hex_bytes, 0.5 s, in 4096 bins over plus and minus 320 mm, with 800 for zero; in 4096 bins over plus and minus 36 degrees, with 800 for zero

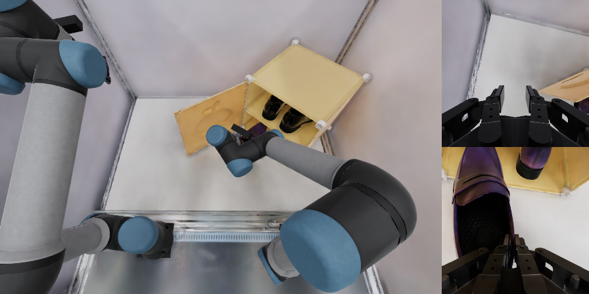R 105 831 444, 46 86 21, 72 -22 -66, 6. L -385 434 494, 4 95 32, 98 -9 16, 30. Camera 960, -2 87 50, 100 2 0

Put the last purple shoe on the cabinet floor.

B6B7C3A4578B82D933FFF800800800800800800A54
